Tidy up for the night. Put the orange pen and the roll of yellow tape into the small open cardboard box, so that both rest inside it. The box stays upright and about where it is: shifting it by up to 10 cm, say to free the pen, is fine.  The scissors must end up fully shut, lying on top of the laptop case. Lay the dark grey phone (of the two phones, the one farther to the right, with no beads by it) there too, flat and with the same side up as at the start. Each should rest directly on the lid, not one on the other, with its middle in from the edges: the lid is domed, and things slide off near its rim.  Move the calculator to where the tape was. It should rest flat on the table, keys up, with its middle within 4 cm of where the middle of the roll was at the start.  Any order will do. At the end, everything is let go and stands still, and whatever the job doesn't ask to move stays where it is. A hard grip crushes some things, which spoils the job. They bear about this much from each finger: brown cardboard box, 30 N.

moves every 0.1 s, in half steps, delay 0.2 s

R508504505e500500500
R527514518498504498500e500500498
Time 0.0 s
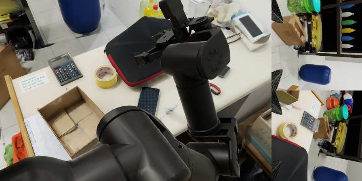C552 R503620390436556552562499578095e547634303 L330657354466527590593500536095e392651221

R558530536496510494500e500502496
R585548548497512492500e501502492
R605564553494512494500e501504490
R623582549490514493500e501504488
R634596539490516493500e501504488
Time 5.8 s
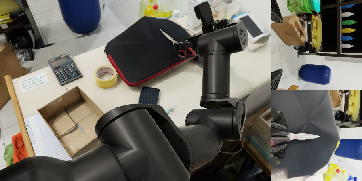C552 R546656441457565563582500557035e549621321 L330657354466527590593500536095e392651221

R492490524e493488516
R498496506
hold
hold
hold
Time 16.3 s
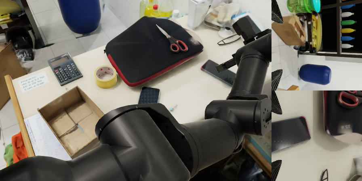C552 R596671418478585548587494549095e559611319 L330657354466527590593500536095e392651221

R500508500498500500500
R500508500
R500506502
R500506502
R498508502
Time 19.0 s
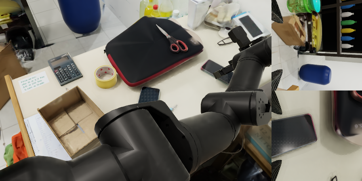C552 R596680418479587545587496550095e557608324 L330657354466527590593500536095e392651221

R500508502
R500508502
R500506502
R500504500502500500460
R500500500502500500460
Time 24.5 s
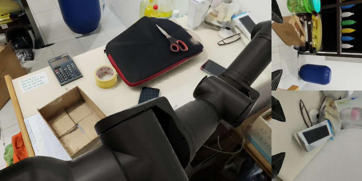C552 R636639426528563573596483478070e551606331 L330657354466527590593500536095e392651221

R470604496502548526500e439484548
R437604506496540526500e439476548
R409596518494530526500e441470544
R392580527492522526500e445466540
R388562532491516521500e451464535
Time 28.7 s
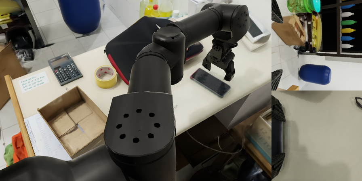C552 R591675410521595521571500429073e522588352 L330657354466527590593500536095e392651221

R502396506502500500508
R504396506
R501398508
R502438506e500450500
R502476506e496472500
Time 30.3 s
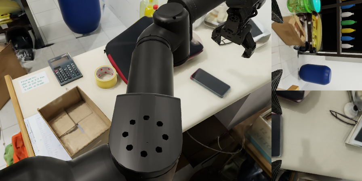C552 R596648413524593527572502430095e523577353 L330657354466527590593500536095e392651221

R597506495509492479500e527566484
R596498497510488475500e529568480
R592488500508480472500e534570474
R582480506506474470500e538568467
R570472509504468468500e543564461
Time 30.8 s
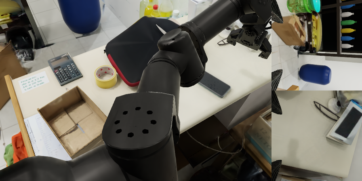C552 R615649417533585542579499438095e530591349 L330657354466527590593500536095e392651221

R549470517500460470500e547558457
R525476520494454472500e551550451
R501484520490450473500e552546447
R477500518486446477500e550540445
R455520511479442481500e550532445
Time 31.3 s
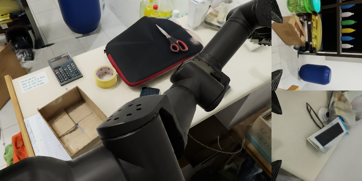C552 R623642425532574559594484470095e540605339 L330657354466527590593500536095e392651221

R438538498475442484500e548526445
R427558483469442488500e546520445
R420574466465444490500e544512449
R421584450462448493500e539506453
R426588435462452497500e537502456
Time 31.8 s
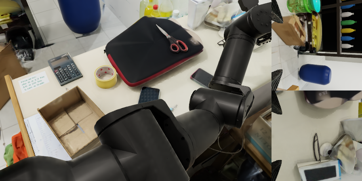C552 R605650427508582556593474525095e552612327 L330657354466527590593500536095e392651221

R435584423462458499500e533498460
R443578420464464502500e528494466
R455568425468470502500e524492474
R469554432472478502500e517494479
R478538446480484501500e513494485
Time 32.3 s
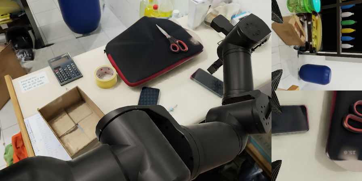C552 R586670411488595528576490564095e559612317 L330657354466527590593500536095e392651221

R488520467488490501500e509496489
R497508484494496500500e504498496
R502502496
hold
hold
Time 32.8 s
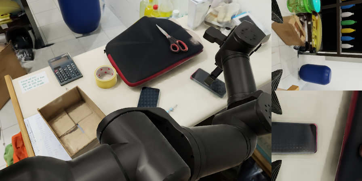C552 R581677402484598515569500572095e562611314 L330657354466527590593500536095e392651221

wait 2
R502506500
R502510500
R500512500
R498512502
R498510500
R498508500
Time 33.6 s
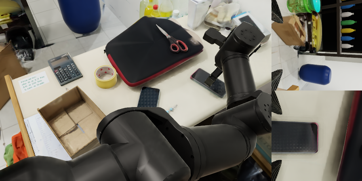C552 R582679402485598514569500572095e562611314 L330657354466527590593500536095e392651221

R500510500500502500500
R500510502e506492500
R500510500e506490500
R506506496
R502508498
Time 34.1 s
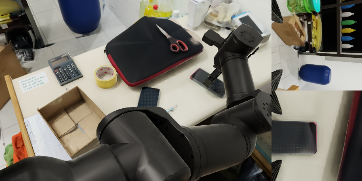C552 R581681403485598515570500572095e562611315 L330657354466527590593500536095e392651221

R500510500
R500508500
R500508500
R500510500
R498508500500502502500
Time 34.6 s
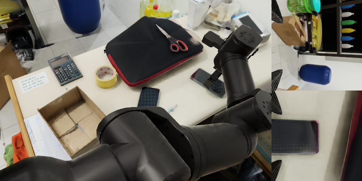C552 R582682402486598514570500572095e562611315 L330657354466527590593500536095e392651221

R498504500500502502460
R498500500500502500460
R498500500500500500460
R498502500500498500460
R498502500500500500460
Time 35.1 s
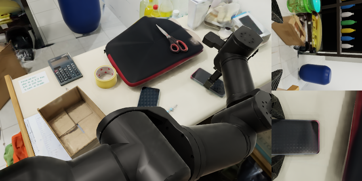C552 R582683403486598515571500571076e561611315 L330657354466527590593500536095e392651221

R500502500500500500460
hold
hold
hold
hold
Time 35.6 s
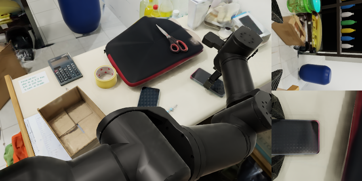C552 R582683403485598515570500571077e561611315 L330657354466527590593500536095e392651221

R500496500
R500492500
R500484498
R500476500
R502478504
R504488506
R502494504
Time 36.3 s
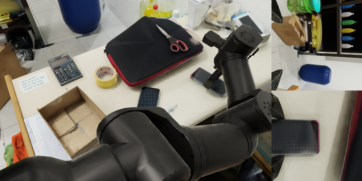C552 R582681402485598514570501571077e562611314 L330657354466527590593500536095e392651221

R502494504
R502494504
R502494504
R502496502
hold
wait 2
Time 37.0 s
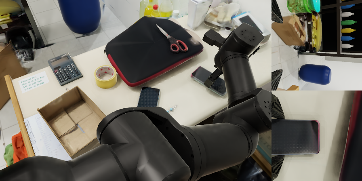C552 R582680402485598515570500571077e562610315 L330657354466527590593500536095e392651221

hold
R500470500
R500442500
R502426504
R502426502
R475432516
R450436531e508452523
R433438537e504444530
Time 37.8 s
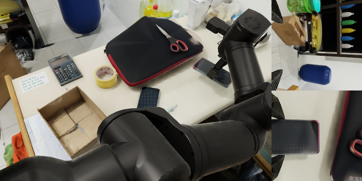C552 R581666403485598514570500571077e565605315 L330657354466527590593500536095e392651221

R441436536
R437438538
R433434541
R435432544
R437430544e475444544
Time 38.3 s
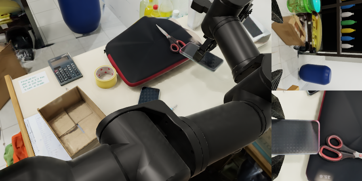C552 R565651411485598513570501571077e564593323 L330657354466527590593500536095e392651221

R437426546e465468548
R435420548
R448444534506500504490
R469476520506500506490
R498496504
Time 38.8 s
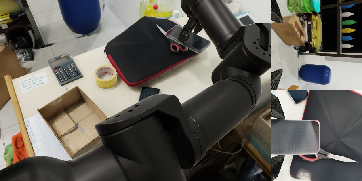C552 R550636419487598513570500571077e557585333 L330657354466527590593500536095e392651221

hold
hold
R498504504e496500504
R491510507e494502506
R481518511500498502490e491502507
R471524516502498504490e489500509
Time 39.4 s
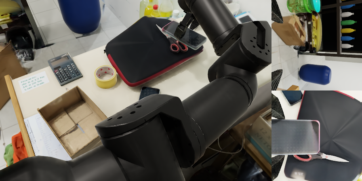C552 R548635421485598515570500571077e555585335 L330657354466527590593500536095e392651221

R464530522502500506490e487498511
R458534525502500506490e483498515
R454534527504502506490e481496515
R448534526504502506490e481494515
R448534526504504504490e479492517
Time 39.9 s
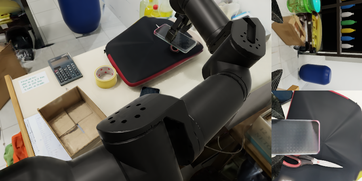C552 R540643426481597516570502571077e552585338 L330657354466527590593500536095e392651221

R448530526504506504490e477490518
R448526522504506502490e477486518
R454522521504508500490e477482516
R461516519504508500490e477480516
R469508520504510498490e477478516
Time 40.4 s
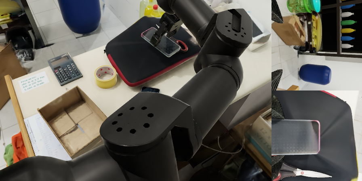C552 R527652432478595521574502568077e547583342 L330657354466527590593500536095e392651221

R475504516504512496490e479476515
R479500515504512496490e479476513
R487494513502510494490e481476511
R495492512502510494490e483478511
R495490510502510494490e487480507
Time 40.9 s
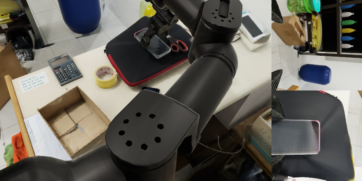C552 R520655435482595525580499560077e542578345 L330657354466527590593500536095e392651221

R502490506502508496490e492484505
R500492506502506496490e494488502
R502494504e496492502
Re498496500
hold
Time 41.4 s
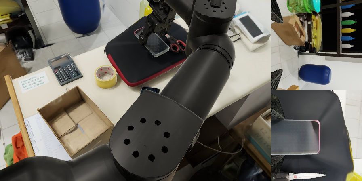C552 R519654437488595528584495554077e540574347 L330657354466527590593500536095e392651221

hold
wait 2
R500512500
R500524500
R500532500
R502532500
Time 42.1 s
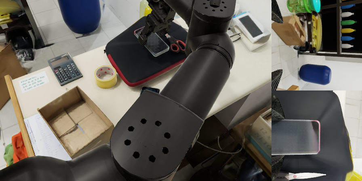C552 R519655437488595528584494554077e539574347 L330657354466527590593500536095e392651221

R500532500
R500532498
R500528498
R500516498500500500519
R500506500500500500519
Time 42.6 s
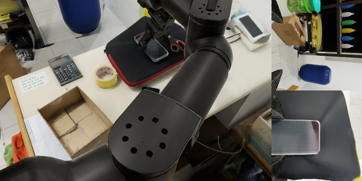C552 R519662437488595528584494554077e539577347 L330657354466527590593500536095e392651221

R500500502500500502517
R500502500500500500510
hold
hold
hold
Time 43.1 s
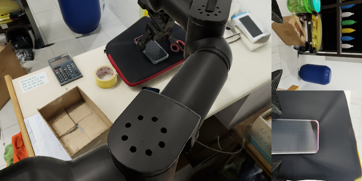C552 R519663437488595528584494554095e539577347 L330657354466527590593500536095e392651221

hold
R500466498
R500430498
R497406508502500502460
R497406508502500502460
R498442506502500500460
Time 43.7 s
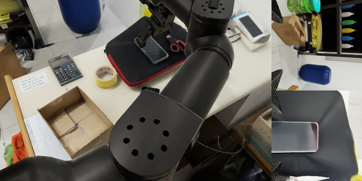C552 R519655436489596527584495554093e539574347 L330657354466527590593500536095e392651221

R498478506504500500460
R500500500500500500467
R502500500500500500477
R504500502500500498488
hold
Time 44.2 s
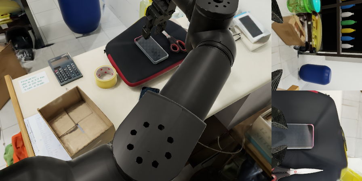C552 R519646437488595528584495554034e539570347 L330657354466527590593500536095e392651221

hold
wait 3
R492500501e500500500
R470502502502494502500e496500502
R438508500502488502500e490498505
R410512496504484502500e481496509
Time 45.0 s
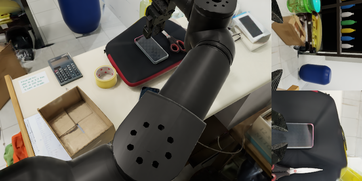C552 R518646437488595528584495554027e538570347 L330657354466527590593500536095e392651221

R382512492504478504500e475492510
R367514485504476504500e469490514
R351516474504476504500e463488513
R342518459502474506500e459486513
R343520445502476506500e457484513
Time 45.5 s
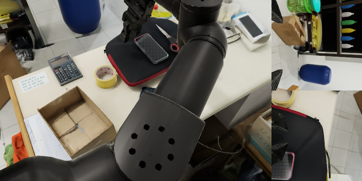C552 R491649435479594528574496567027e533569349 L330657354466527590593500536095e392651221

R350524434500480504500e455484513
R361526422498484502500e451482511
R378528415496488502500e451480509
R398532411494492500500e453478507
R420534412492498495500e456478505
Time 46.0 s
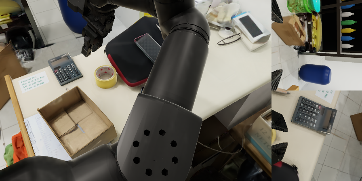C552 R452655419470592524563501578027e522565352 L330657354466527590593500536095e392651221

R440534416492502493500e456478503
R459532423495504492500e462478501
R479532428495508488500e464480500
R492528439495508488500e468482498
R501526450495508488500e472484498
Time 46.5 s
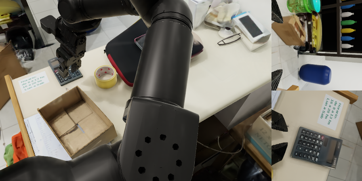C552 R435664398474595518565504576027e512560353 L330657354466527590593500536095e392651221

R509520461497508488500e476486498
R508514470497506490500e482490499
R505508482498504494500e490494499
R502504494e496498500
R502502498
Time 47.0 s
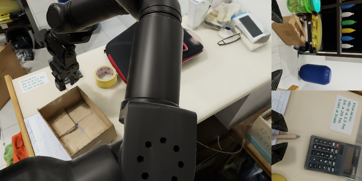C552 R436669388484597516571500571027e506556353 L330657354466527590593500536095e392651221

hold
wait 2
R500512498
R502524498
R504534496
R502536494498502500500
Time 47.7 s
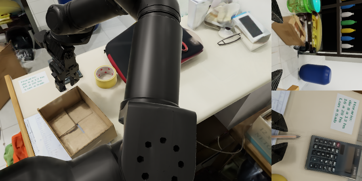C552 R436670388484597517571499570027e506557353 L330657354466527590593500536095e392651221

R502532496
R502518498500502500474
R502506498500502500474
R500502498500500500482
R500502498498500500494
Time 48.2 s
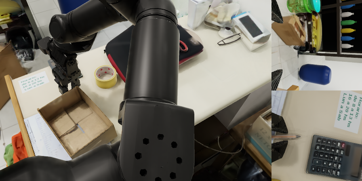C552 R436676387485597517572500569013e505560353 L330657354466527590593500536095e392651221

R500502498498500500494
R500502498500500500494
R493492512
R486480525
R480472535
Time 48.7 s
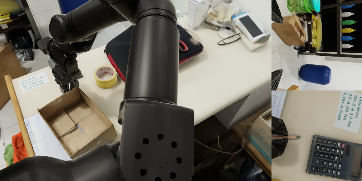C552 R436676387485597516572500569007e504560353 L330657354466527590593500536095e392651221

R477470537
R477472537
R477472537
R478462535
R478452535
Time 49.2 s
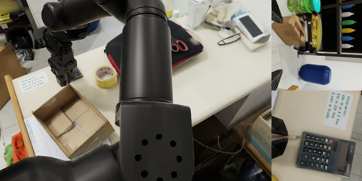C552 R432670395485598516572500569008e498559353 L330657354466527590593500536095e392651221

R475446536
R475444536
R484430523
R491414511
R503418482
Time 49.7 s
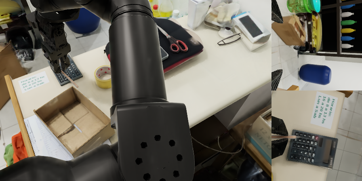C552 R428659402485598516572500569008e492556351 L330657354466527590593500536095e392651221

R515432459
R524442446
R524442446
R524442446
R526442446
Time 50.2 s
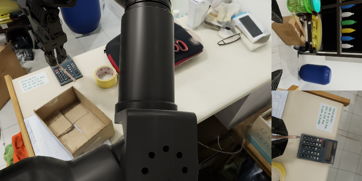C552 R431643394485598516572500569008e500545348 L330657354466527590593500536095e392651221

R516462471
R504484494
hold
hold
hold
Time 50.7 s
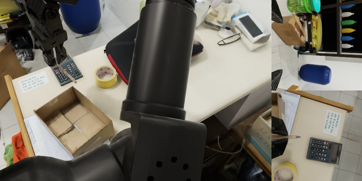C552 R435634385484597516572500569008e509539345 L330657354466527590593500536095e392651221

R498504494e502502502
R496520476500498500494e510510505
R490538445e517520509
R490550419498494500494e525530512
R493550397496494500494e531534514
R498544390496496502494e535536512
R504534390e535536510
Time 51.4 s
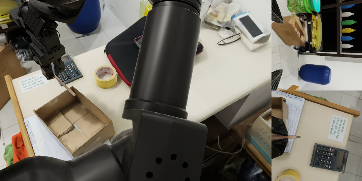C552 R433642375485597517571499570008e513543347 L330657354466527590593500536095e392651221

R511524401e532532508
R511514421e524526506
R508508448e514518503
R502502478e504508502
R500500494
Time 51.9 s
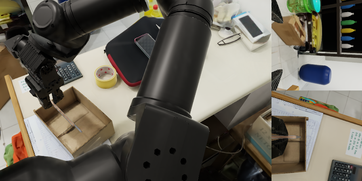C552 R435648352484597516570500571008e520550349 L330657354466527590593500536095e392651221

hold
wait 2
R498512498
R500524498
R500532496
R502534496
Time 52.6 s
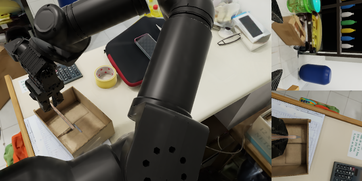C552 R435649351483597516570500571008e521551349 L330657354466527590593500536095e392651221

R502532496
R502528496
R500528496
R500532496
R502534496
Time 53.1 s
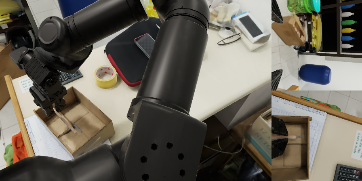C552 R435656351483597516570500571008e520554350 L330657354466527590593500536095e392651221

R502534496
R500532498
R500528498
R502528500
R502532500
